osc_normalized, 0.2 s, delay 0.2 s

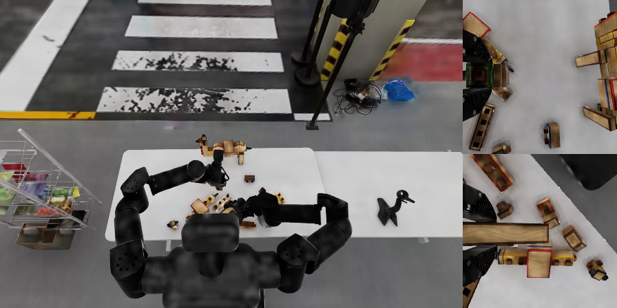R 352 -67 168, 25 43 -87, 61 62 49, 31. L 473 -11 229, 25 -4 -97, -13 -99 1, 31. Camera -94 -38 1429, 53 -4 -85, -4 -100 2

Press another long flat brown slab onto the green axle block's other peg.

[-0.002, 0.032, -0.002, -0.255, -0.263, 0.175, 0.66, 0.000, 0.000, 0.000, 0.000, 0.000, 0.000, 0.67]
